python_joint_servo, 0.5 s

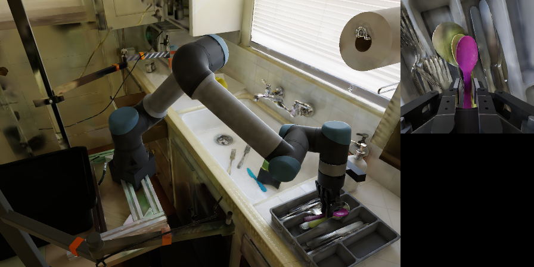R joints -184 -47 76 -131 -97 -39, 52 -781 236, -13 -18 -98, -81 -55 21, 18. Camera -634 -672 942, 72 38 -58, 46 -89 0
arm.servo_j([-3.210, -0.813, 1.335, -2.280, -1.686, -0.687])
arm.gripper.move(0.018)

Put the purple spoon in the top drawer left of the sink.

arm.servo_j([-3.209, -0.808, 1.329, -2.279, -1.690, -0.687])
arm.gripper.move(0.000)
